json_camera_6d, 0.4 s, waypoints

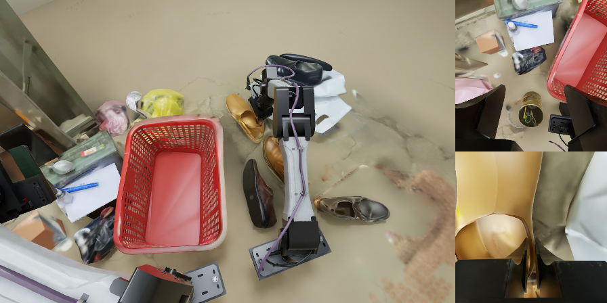R 132 -137 1030, -23 19 95, 89 -36 29, 8. L -372 86 435, -30 -12 94, 90 -36 24, 87. Camera 895, 0 -48 -88
{"right": {"position": [0.132, -0.137, 1.030], "rotation": [-0.399, -0.913, 0.087, 0.888, -0.360, 0.287], "gripper": 0.008}, "left": {"position": [-0.372, 0.086, 0.435], "rotation": [-0.310, -0.925, -0.219, 0.901, -0.359, 0.244], "gripper": 0.087}}

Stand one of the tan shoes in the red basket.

{"right": {"position": [0.133, -0.165, 0.980], "rotation": [-0.394, -0.917, 0.060, 0.888, -0.363, 0.281], "gripper": 0.000}, "left": {"position": [-0.372, 0.086, 0.435], "rotation": [-0.309, -0.925, -0.221, 0.901, -0.359, 0.243], "gripper": 0.087}}
